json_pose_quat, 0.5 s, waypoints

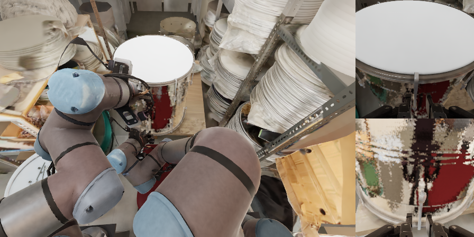R 473 109 64, 73 -24 -64, -30 -96 1, 24. L 463 92 367, 66 -20 -72, -30 -95 0, 25. Camera 68 -1 771, 57 -7 -82, -7 -100 4
{"right": {"position": [0.473, 0.109, 0.064], "rotation": [0.070, 0.895, -0.133, 0.419], "gripper": 0.024}, "left": {"position": [0.463, 0.092, 0.367], "rotation": [0.054, 0.916, -0.140, 0.371], "gripper": 0.025}}

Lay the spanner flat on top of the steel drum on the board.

{"right": {"position": [0.444, -0.004, 0.124], "rotation": [0.046, 0.918, -0.096, 0.382]}, "left": {"position": [0.405, 0.204, 0.367], "rotation": [0.042, 0.948, -0.113, 0.294], "gripper": 0.024}}
